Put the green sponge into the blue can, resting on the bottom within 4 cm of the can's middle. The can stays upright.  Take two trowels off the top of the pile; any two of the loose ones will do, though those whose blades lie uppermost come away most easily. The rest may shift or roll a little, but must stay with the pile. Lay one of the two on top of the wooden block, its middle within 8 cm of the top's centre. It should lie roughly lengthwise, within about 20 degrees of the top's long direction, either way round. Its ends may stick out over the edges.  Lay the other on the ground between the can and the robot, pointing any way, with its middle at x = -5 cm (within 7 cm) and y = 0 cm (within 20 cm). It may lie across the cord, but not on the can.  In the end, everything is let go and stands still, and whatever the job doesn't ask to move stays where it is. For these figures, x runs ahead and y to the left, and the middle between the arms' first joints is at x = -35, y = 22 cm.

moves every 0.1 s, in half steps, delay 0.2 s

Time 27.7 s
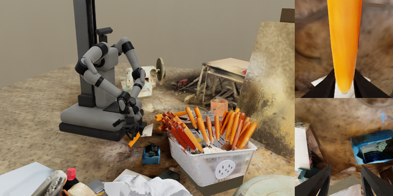C519 R475683597517598494535500594044e407578613 L482714665504598520411495545025e480618720

L495528498
L497514491
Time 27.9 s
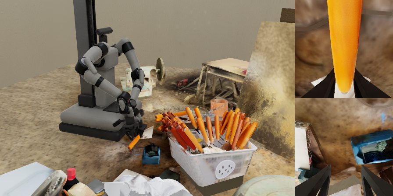C519 R475683597517598494535500594044e407578613 L482718664505598519411495546025e479619718

L499510485
L501506491499502498522
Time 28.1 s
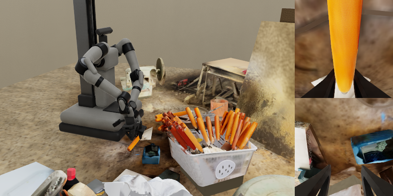C519 R475683597517598494535500594044e407578613 L481720665504598519411494545025e477620718

L502502493499502498522
L499500492499502498519
